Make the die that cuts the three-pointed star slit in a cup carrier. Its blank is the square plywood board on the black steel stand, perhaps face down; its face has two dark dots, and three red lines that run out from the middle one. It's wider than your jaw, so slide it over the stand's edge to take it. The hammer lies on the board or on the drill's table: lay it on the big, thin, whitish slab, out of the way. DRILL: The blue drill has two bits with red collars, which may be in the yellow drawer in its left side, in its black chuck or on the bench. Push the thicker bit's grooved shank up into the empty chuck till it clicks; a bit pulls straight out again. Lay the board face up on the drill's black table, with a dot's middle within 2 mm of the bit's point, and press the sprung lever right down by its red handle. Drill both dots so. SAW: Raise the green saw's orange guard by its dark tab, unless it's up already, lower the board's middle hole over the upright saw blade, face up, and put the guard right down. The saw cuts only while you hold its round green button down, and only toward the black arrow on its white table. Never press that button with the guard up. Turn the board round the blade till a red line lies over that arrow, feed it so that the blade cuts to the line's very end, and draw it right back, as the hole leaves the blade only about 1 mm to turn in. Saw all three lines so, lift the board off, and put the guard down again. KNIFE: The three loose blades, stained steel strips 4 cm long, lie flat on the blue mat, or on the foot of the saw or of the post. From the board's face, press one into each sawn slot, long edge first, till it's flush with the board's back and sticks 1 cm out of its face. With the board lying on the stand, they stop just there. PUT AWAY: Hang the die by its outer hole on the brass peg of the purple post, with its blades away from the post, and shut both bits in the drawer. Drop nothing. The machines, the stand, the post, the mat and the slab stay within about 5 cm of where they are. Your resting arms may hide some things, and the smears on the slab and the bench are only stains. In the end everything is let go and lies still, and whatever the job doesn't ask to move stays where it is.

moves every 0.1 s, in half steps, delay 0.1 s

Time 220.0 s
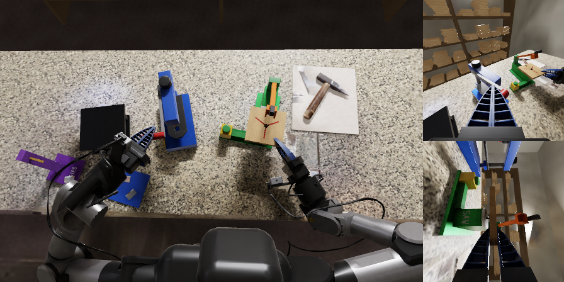C573 R550740322449500586500400500014e623693232 L450700320556526579582500442000e384720220

R500510498
R500508500
R500508500
R500510500
R500512500
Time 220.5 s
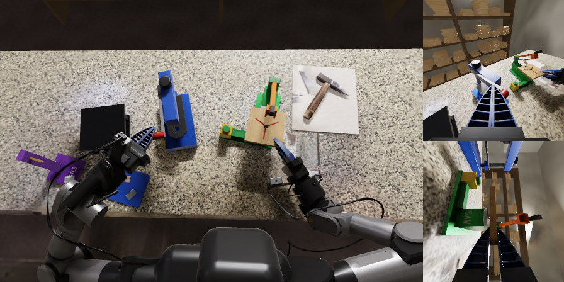C573 R550741322449500586499400500014e623694233 L450700320556526579582500442000e384720220

R500512500
R500510500
R500508500
R500506498
R500504498
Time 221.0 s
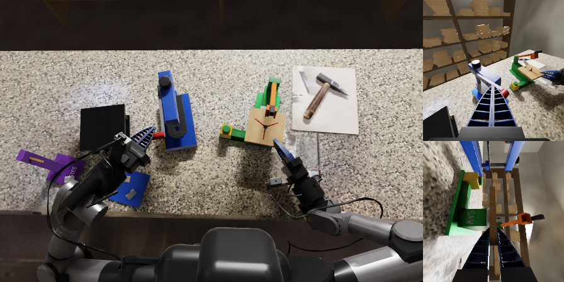C573 R550743322449500586499400500014e623695233 L450700320556526579582500442000e384721221

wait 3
L506496503500500498500e503504508
L523488514503504494500e509510527
L549478528505510489500e517518555
L576468537507516485500e525518580
L600460537509522487500e535512597
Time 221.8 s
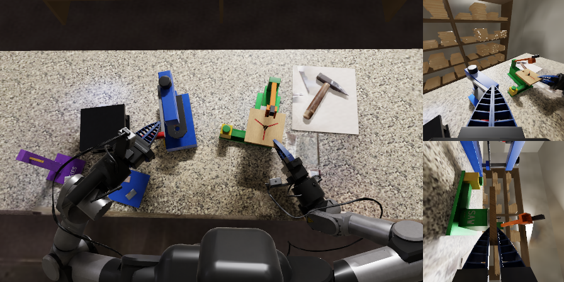C573 R550743321449500586500400500014e623695233 L457697324560521577579498439000e386722228

L618456533509526489500e542502605
L625454525510526495500e546492604
L618460515510522499500e545484592
L599468505508518501500e539482571
L564480500504512502500e526486544
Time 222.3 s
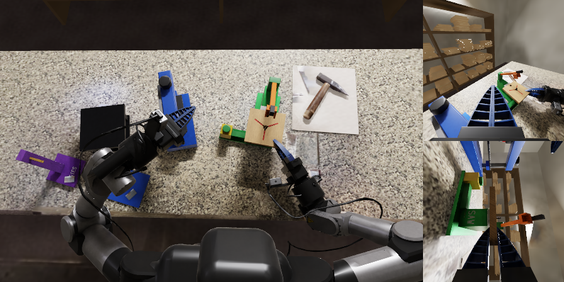C573 R550743321449500586500400500014e623695233 L487686330576512564564500423000e396722251

L526492500e512494517
L506500501
hold
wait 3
L506502503498502498500e505500506
L527506512494504499500e518498520
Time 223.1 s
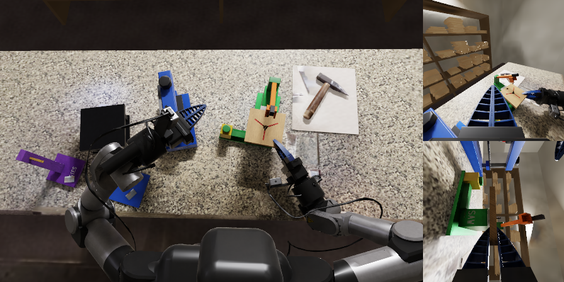C573 R550743321449500586500400500014e623695233 L491685331578511562562501422000e400720256

L558510523490506497500e536492543
L589516528486508499500e554482561
L615522527484512503500e569472572
L634528520483514512500e581458575
L642536513486512517500e589448570
